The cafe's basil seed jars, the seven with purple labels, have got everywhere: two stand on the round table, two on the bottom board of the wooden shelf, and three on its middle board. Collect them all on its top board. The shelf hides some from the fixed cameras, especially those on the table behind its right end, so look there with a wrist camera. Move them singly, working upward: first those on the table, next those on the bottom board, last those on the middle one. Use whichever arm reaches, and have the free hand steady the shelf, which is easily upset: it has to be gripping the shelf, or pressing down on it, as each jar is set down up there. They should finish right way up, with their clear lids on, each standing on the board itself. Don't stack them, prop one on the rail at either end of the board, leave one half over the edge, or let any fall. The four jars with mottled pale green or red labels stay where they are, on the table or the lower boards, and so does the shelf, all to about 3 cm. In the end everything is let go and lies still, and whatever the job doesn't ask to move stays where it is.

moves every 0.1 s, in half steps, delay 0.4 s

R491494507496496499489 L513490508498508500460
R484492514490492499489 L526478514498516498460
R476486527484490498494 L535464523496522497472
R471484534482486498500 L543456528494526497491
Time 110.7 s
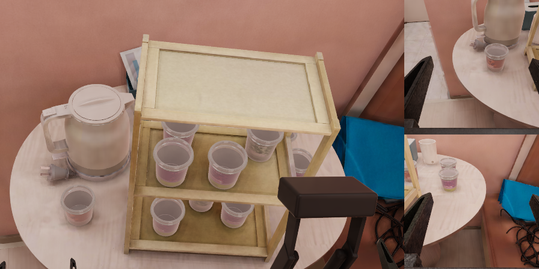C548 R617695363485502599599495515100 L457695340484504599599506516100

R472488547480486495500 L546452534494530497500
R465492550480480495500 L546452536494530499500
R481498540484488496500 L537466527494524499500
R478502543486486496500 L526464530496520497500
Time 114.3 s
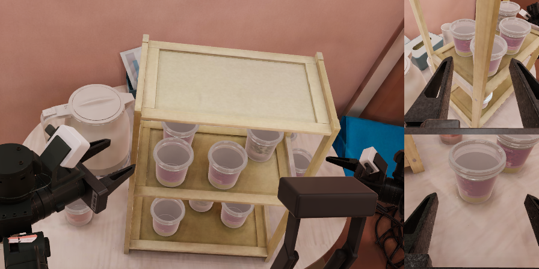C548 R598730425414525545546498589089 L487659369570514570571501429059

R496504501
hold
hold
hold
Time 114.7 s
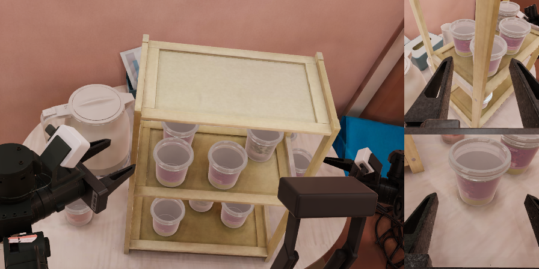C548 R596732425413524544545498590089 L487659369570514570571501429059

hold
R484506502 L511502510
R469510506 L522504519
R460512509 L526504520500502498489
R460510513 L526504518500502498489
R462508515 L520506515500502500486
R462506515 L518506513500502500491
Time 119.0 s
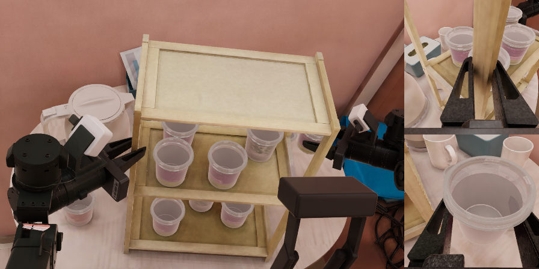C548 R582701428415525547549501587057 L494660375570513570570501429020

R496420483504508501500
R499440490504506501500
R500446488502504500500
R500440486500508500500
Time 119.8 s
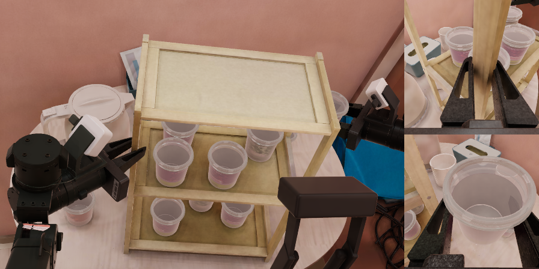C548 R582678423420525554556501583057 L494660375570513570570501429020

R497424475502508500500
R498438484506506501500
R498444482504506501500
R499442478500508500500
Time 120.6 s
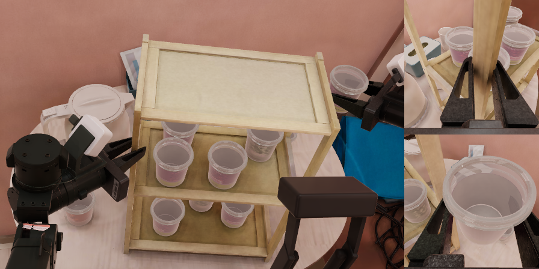C548 R581656416426525562564500577057 L494660375570513570570501429020

R496430469502510500500
R495440475506504501500
R493446475504506501500
R492444471500510500500
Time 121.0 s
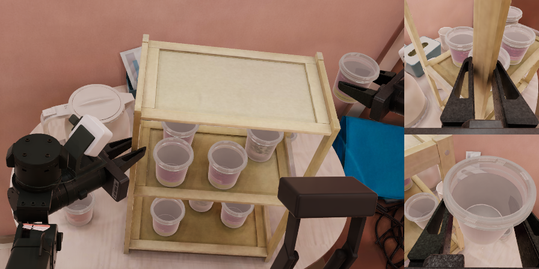C548 R581645412429525566569500573057 L494660375570513570570501429020

R487430462502508500500
R490444472504504501500
R475454474504502503500
R462458471500506500500
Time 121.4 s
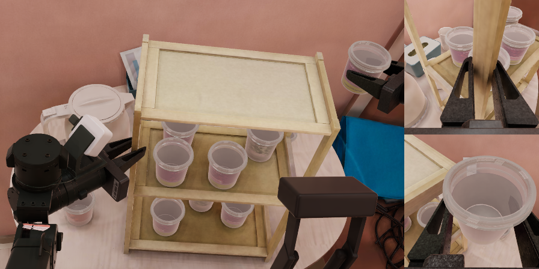C548 R580634407434525571573500568057 L494660375570513570570501429020

R457464472500502500500
R447470475
R436486479502502502500
R434496481
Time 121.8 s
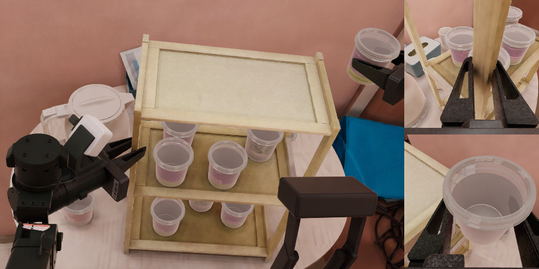C548 R578624402437523574576499565057 L494660375570513570570501429020

R431504487500498500500
R430506493
R420510491500500500500
R446510497
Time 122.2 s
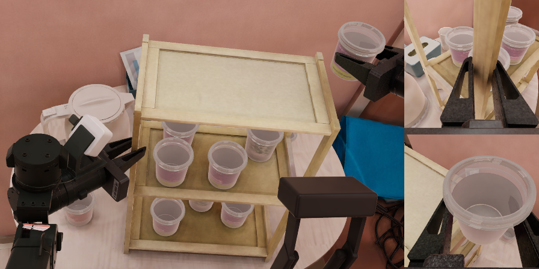C548 R567620397439523576578499563057 L494660375570513570570501429020

R447512501
R444512509500504502500
R441512506
R446518515
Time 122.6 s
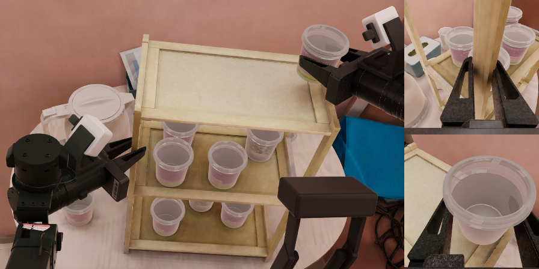C548 R554622395440524576578499562057 L494660375570513570570501429020

R459512519
R469506518
R476504515
R487500510
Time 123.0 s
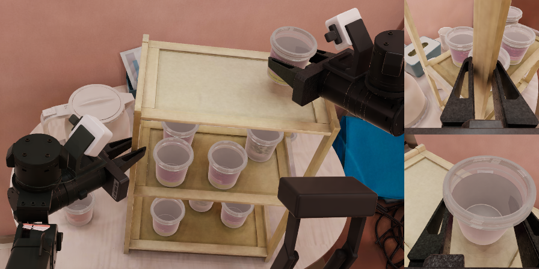C548 R543625397441525577579499561057 L494660375570513570570501429020

R490500511
R492502511
R490502513
R490502515
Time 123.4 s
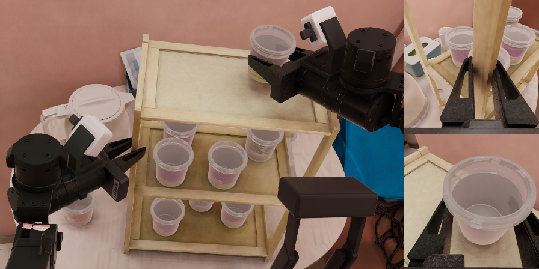C548 R537626400441525577579500561057 L494660375570513570570501429020

R490502515
R492502513502502500500
R497500510
R499498506
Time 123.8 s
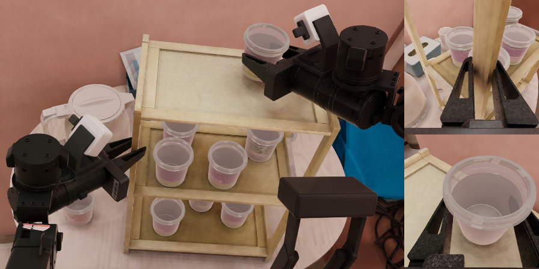C548 R535627401440524577579500561057 L494660375570513570570501429020

R501498504
R502498502
hold
hold
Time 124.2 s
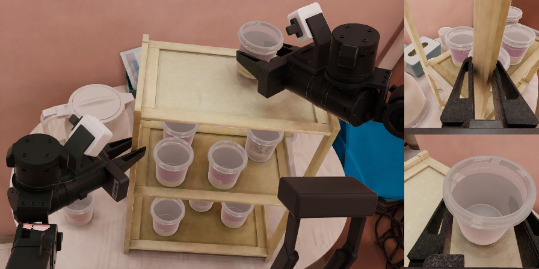C548 R533627403440524577579500561057 L494660375570513570570501429020

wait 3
R501506506
R499514508
R497518508
R496516503
R497508506
R497504506
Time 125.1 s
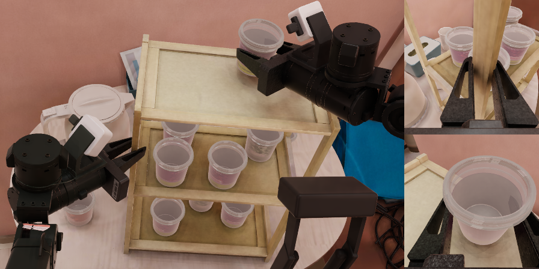C548 R533627403441523577579500561057 L494660375570513570570501429020

R499506506
R500510502
R500510500498500498514
R500504498500500500512
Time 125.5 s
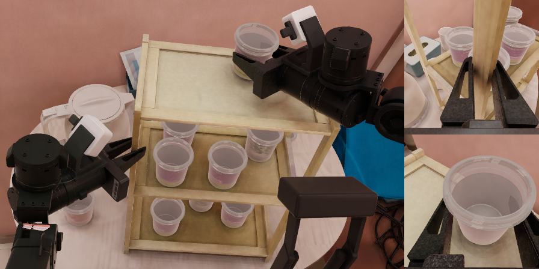C548 R533630405441523577580500560057 L494660375570513570570501429020

R500500500500500500506
hold
hold
hold
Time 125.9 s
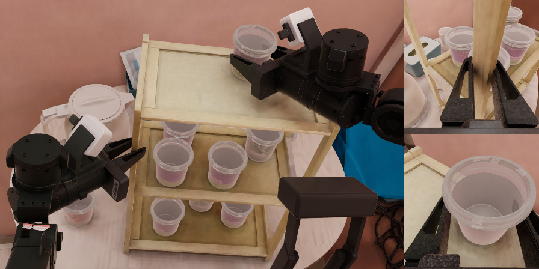C548 R532631405441524577580500560065 L494660375570513570570501429020

hold
R512500483
R522498469
R542490459
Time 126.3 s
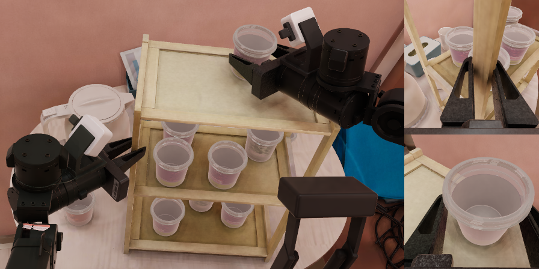C548 R532631405441523578580500560068 L494660375570513570570501429020

R553486455
R566484475502498502506
R572484493502496502506
R574488508502498500500
R573490514502498502510
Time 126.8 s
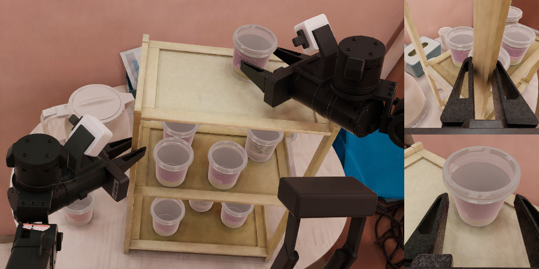C548 R537630401442523578580499560068 L494660375570513570570501429020

R574494518502498502510
R578494523502500500505
R550496515
R550502517500502500506
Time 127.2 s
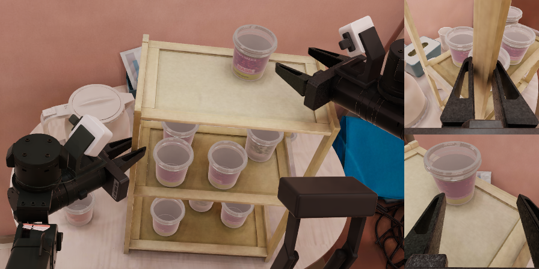C548 R551626398438521576578500563075 L494660375570513570570501429020

R558508520500496502506
R567510527
R563520527502502500500
R559530530
